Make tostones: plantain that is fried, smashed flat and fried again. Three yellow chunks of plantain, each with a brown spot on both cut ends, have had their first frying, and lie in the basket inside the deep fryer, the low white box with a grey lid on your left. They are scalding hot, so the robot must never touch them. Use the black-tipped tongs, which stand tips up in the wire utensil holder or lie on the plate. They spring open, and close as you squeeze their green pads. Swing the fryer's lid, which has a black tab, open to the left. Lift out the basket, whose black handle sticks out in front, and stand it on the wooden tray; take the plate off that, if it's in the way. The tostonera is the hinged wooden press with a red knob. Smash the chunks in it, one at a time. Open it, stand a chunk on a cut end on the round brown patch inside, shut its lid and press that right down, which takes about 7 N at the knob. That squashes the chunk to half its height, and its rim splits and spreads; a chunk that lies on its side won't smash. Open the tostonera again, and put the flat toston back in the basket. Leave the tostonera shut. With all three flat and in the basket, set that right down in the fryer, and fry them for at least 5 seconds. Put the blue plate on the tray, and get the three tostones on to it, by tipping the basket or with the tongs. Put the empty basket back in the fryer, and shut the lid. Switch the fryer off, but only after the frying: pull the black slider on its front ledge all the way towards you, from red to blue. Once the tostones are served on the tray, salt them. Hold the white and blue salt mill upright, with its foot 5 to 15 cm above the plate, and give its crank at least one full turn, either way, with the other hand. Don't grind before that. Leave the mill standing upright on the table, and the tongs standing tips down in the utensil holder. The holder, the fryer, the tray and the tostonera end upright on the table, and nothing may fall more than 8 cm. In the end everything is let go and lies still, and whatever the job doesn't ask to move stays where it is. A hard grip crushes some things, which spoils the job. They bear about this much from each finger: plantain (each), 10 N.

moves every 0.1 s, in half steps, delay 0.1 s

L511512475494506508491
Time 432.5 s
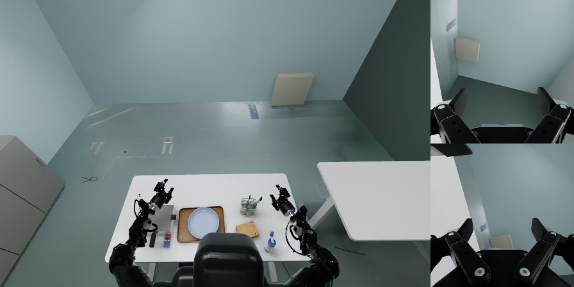C546 R585763404466509594526405519088e606722293 L424755411540499592475404510089e396726296

L522526448486512517491
L519532443485512518494
L516530443485512518490
L520532439485514518491
L518528442486512517495
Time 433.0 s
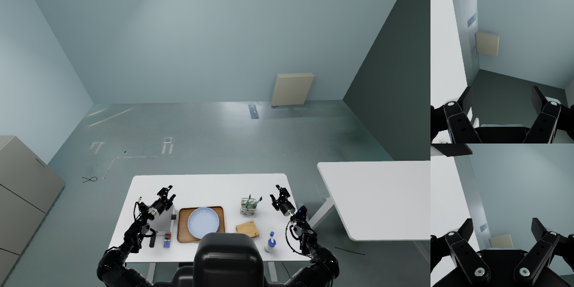C546 R585763404466509594526405519088e606722293 L430760399548515586490403523074e389721290

L518530442485512518491
L520532439485514521491
L516530443486512520494
L518528442486512517490
L523530438485512518491
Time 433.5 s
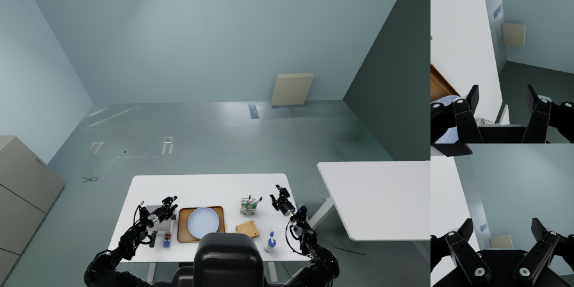C546 R585763404466509594526405519088e606722293 L436768385554534577509407535062e383714285

L519530443485512518494
L519528443486514517490
L520528441485514518491
L522524445486512517495
L522522445487512518491
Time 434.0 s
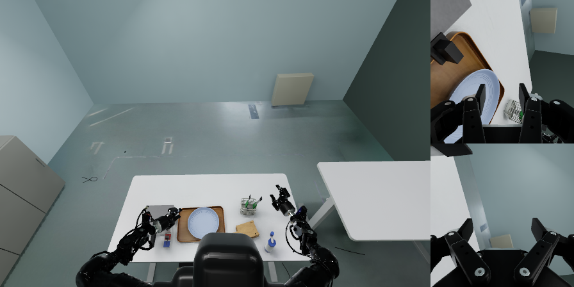C546 R585763404466509594526405519088e606722293 L442776370555553564528415545046e381708282

L523526441486514520491
L522524445486512517494
L523528451486512517491
L524534452487514518492
L526532457487514515495
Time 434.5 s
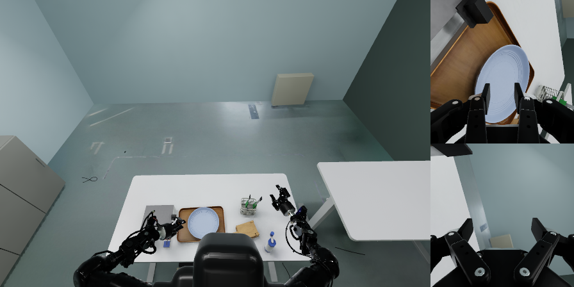C546 R585763404466509594526405519088e606722293 L447783356551570551547428551033e380706282

L518516476494508508500
L515518489496506507500
L512528489495506509500
L513528490494506508500
L511522493495504506500
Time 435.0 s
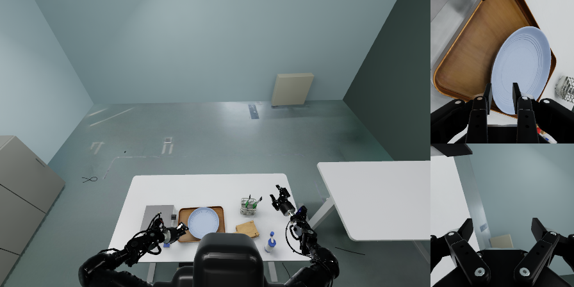C546 R585763404466509594526405519088e606722293 L451790350548577542557437552030e382708285

L509518495496504505500
L507516495496504505500
L507514495496504505500
L507512495
L507514495499502504500
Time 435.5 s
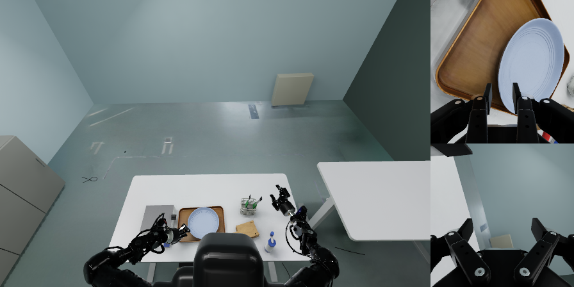C546 R585763404466509594526405519088e606722293 L453794349545581538561441552030e384711288

L504514495
L505506497
hold
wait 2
L506514505499502502493
L512522507499502502493
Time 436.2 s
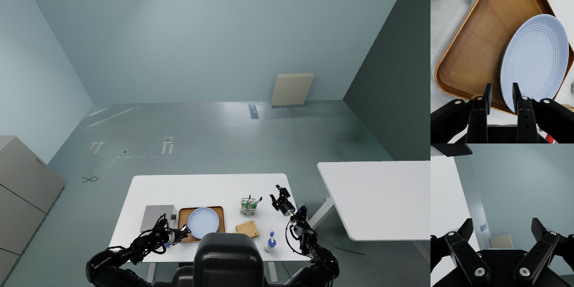C546 R585763404466509594526405519088e606722293 L454796348544582537563442552029e385712289

L516520508498500499495
L510512506
L509510505
L507512504
L509512505
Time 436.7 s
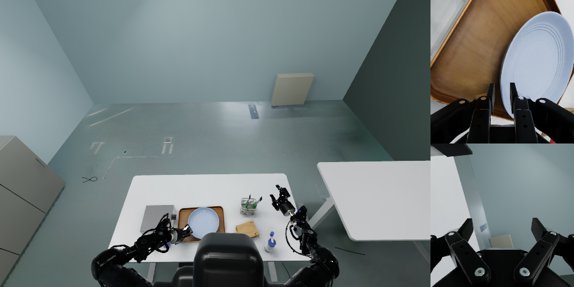C546 R585763404466509594526405519088e606722293 L456800350544582536563443553023e387715292

L507512504
L509512505
L507512504
L504508501500500500477
L501504498500500500477e502494507
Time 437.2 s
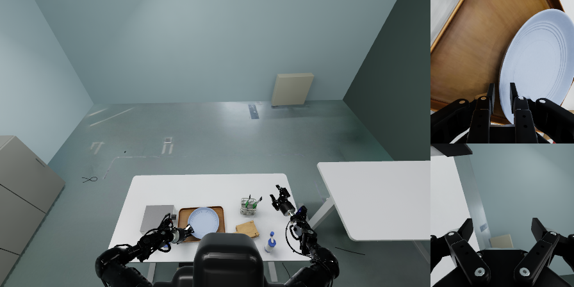C546 R585763404466509594526405519088e606722293 L458803351544582536563443552017e389718293

L500502500500500500489e501492506
hold
hold
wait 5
L500468500
L500436500
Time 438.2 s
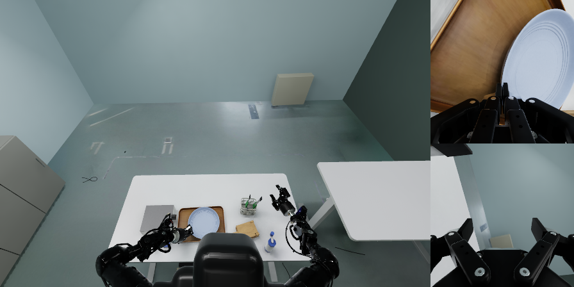C546 R585763404466509594526405519088e606722293 L458802351544582536563443553004e389717294

L498434530503494500496
L496450554503486500496
L499472570503482500496
L504490573503480500496e528498542
L507498573500480500496e534498547
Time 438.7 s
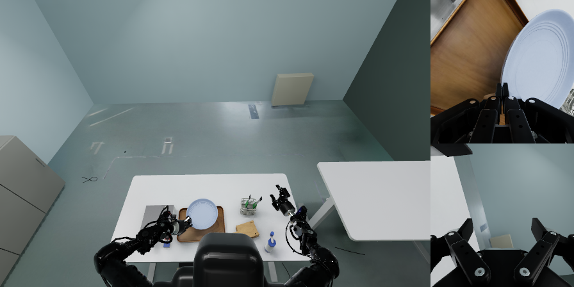C546 R585763404466509594526405519088e606722293 L457792361540582541557443559004e389712297

L506494552502488501496
L506494552503488500496
L504500564501482498496
L507496576501480498496
L510498547500488500496e531490534
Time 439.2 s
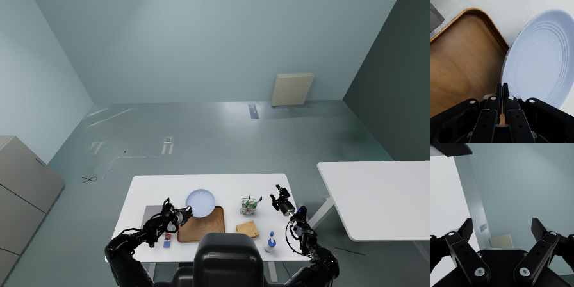C546 R585763404466509594526405519088e606722293 L456792377533582547547443567004e396713305

L509498549500488500496e533486535
L502496567502482501496
L504494579503480500496
L510498547501488498496
L510498547501488498496
